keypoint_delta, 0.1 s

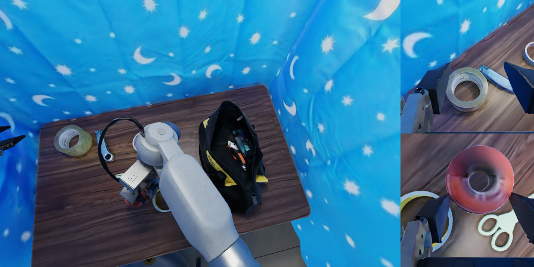R -208 665 31, -38 87 -31, -80 -15 58, 64. L -526 491 183, 37 62 69, 88 0 -47, 60. Camera 758, 0 94 35, 100 0 0

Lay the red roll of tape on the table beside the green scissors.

R446514493519501522575523460 L500500500497501502504500498
